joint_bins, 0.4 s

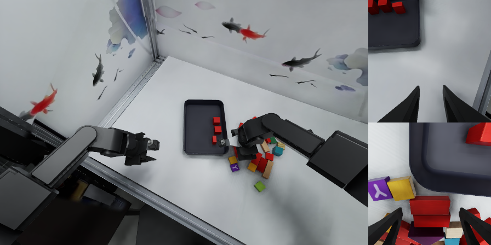R joints -27 31 56 -72 -9 56 51, 456 -204 33, 1 1 -100, 99 10 1, 80. L joints 10 -34 -33 91 8 -61 -29, 405 134 112, 6 -57 -82, -99 4 -10, 32. Torso joints 0. Base. Camera 218 24 682, 49 0 -87, 0 -100 0

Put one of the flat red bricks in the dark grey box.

128 125 131 136 137 125 118 206 128 128 128 128 128 128 128 86 128 128 128 128
